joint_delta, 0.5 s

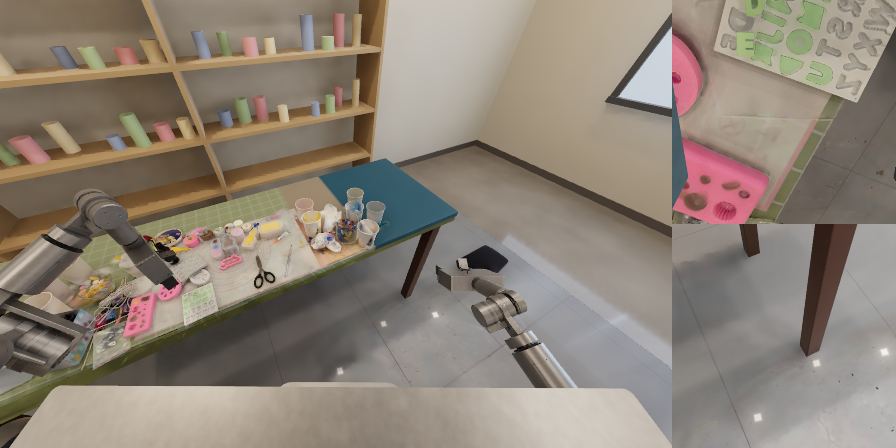R joints 110 -89 72 80 -10 -52 -158, 538 -393 51, 75 1 -66, 1 -100 -1, 82. L joints -126 -57 122 -98 -47 110 6, 437 497 161, 1 0 -100, -64 -77 0, 56. Torso joints 59. Base. Camera 73 -1 726, 72 1 -69, 1 -100 -1

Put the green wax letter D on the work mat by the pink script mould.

L500500500500500500500499 B524492480
